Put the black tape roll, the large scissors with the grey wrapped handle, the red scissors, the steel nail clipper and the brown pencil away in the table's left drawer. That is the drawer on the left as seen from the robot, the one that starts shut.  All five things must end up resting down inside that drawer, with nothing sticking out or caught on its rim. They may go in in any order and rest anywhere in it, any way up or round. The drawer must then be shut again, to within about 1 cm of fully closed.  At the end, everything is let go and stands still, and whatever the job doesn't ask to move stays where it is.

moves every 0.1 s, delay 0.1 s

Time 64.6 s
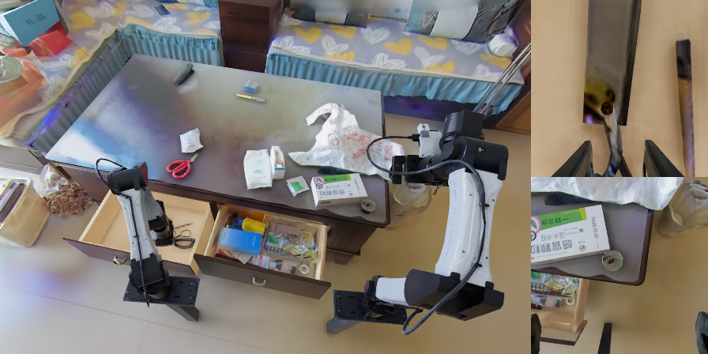C555 R601650363504588546600497497098 L402798370488599510484488598033

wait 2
L501496498499500500500
L502492496
L503476491497500499500
L503459490497501499500
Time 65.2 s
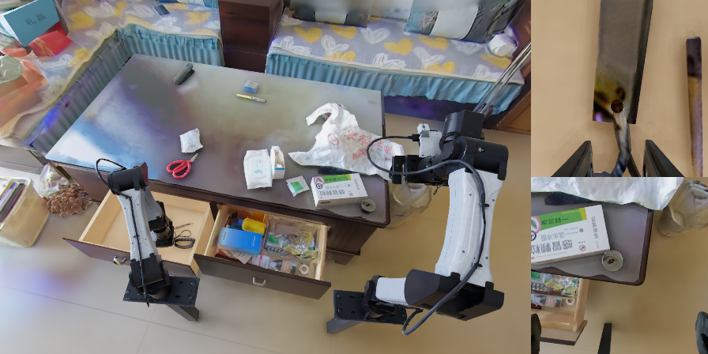C555 R601650363504588546600497497098 L403798367489599508483490598033

L500436493497501499500
L498423495498501499500
L498419490496501498500
L500421480493501497500
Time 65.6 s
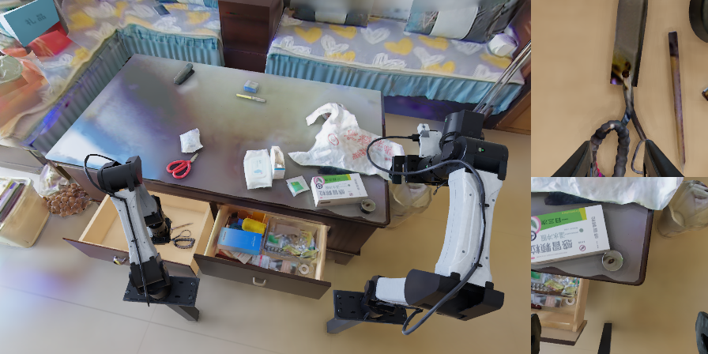C555 R601650363504588546600497497098 L404779365489599508483491598033

L503423472490501496500
L506422470490502495500
L507419470490502495500
L508419468490502495500
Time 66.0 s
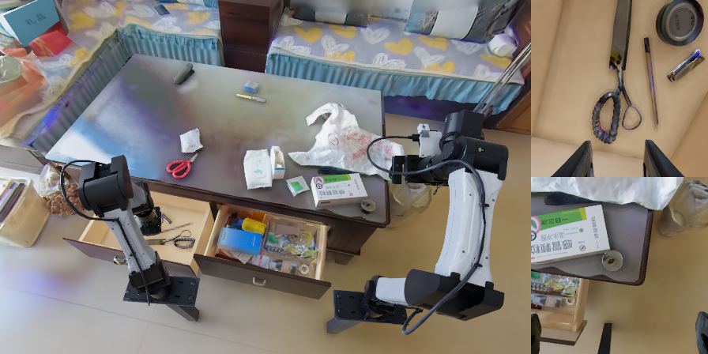C555 R601650363504588546600497497098 L402751363488599508482490598033

L508418470490502495500
L505415477492502496500
L505417495497507498500
L508421507500512500500
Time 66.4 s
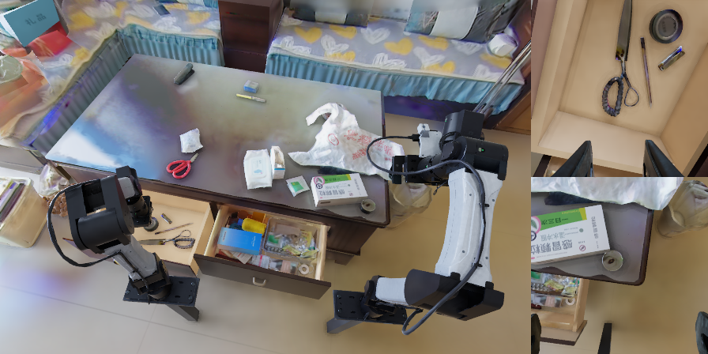C555 R601650363504588546600497497098 L402729361489599506482492598033

L512442518502526503500
L516458525503539505500
L521474528503546507500
L522478533505548507500
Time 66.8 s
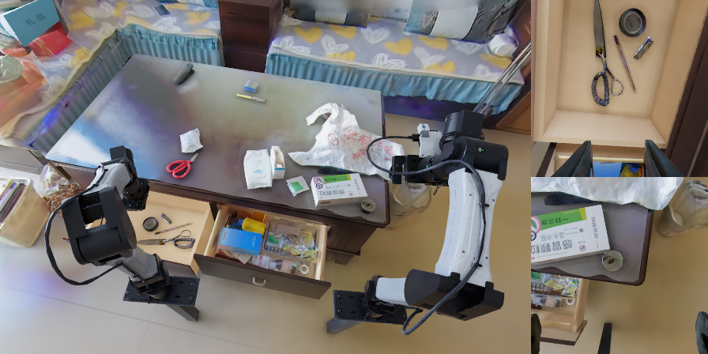C555 R601650363504588546600497497098 L404713369487598513510488599033

L524482539506549507500
L524484546507549507500
L526487550507549506500
L528487552508550505500
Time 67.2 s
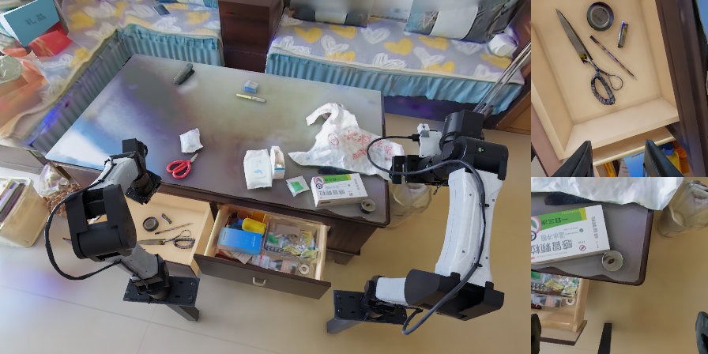C555 R601650363504588546600497497098 L410712376487598518548491587033

L529486553509550505505
L530486553510551504500
L531486552510551504500
L531486552510551504500
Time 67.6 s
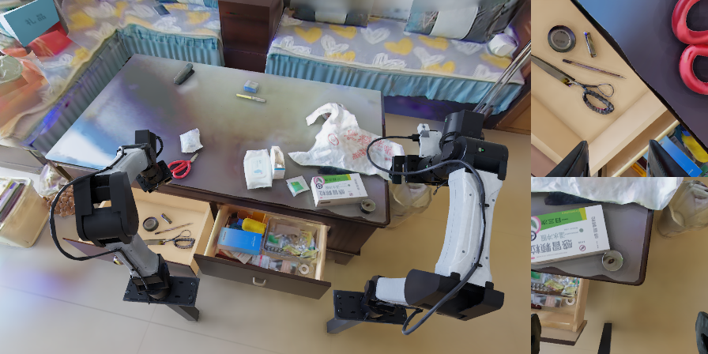C555 R601650363504588546600497497098 L417712388492597523582493557037

L532486551510551504500
L533486551509551503500
L534486550509551503500
L534486548508551502500
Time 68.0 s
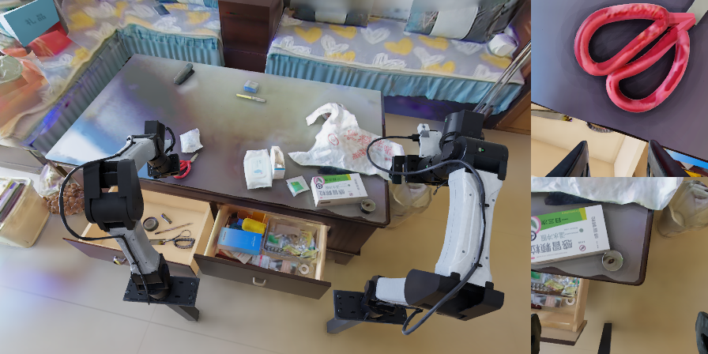C555 R601650363504588546600497497098 L424713401499596528599496515037

L534487543507548502500
L533488539506545501500
L528489529505534500500
L524489523504524498500
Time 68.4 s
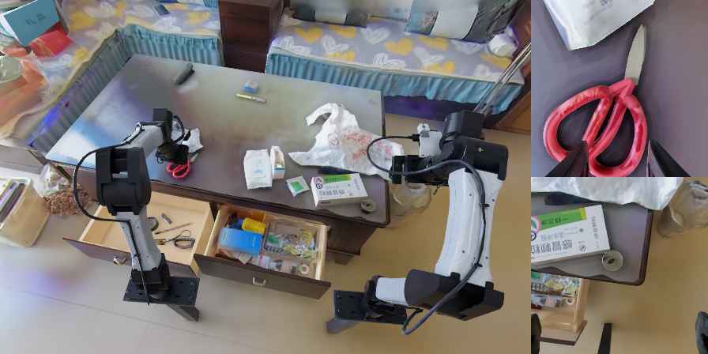C555 R601650363504588546600497497098 L430712416507594532596502474037

L519489512502515497500
L516489508502511496500
L515489503501508496500
L514490503501507495500
